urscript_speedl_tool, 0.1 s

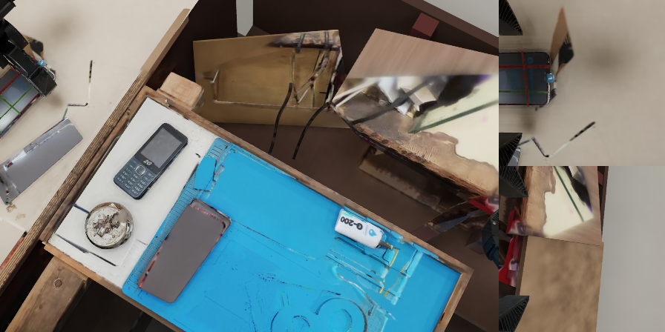R 404 772 146, 29 59 75, 93 0 -36, 108. L -362 855 402, 1 100 0, 78 0 -62, 108. Camera 878, 0 96 28, 100 0 0

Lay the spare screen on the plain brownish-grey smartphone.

speedl(in_tool([0.000, 0.000, 0.000, 0.00, 0.00, 0.00]), a=5) # right
rq_move(0) # right
speedl(in_tool([-0.125, 0.164, -0.026, 0.06, 0.07, 0.23]), a=5) # left
rq_move(1) # left
